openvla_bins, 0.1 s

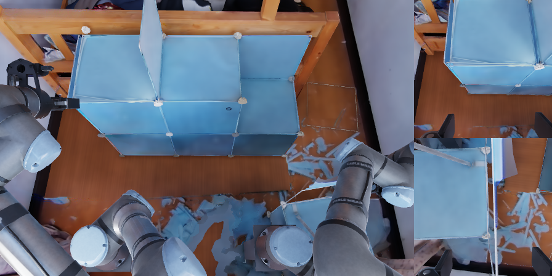R 581 150 1052, 0 38 92, -14 -92 38, 88. L -417 -95 832, 0 -10 100, 100 -3 0, 87. Camera 1794, 0 -38 -93

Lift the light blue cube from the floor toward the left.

126 134 147 128 127 127 255 128 128 128 128 128 128 254
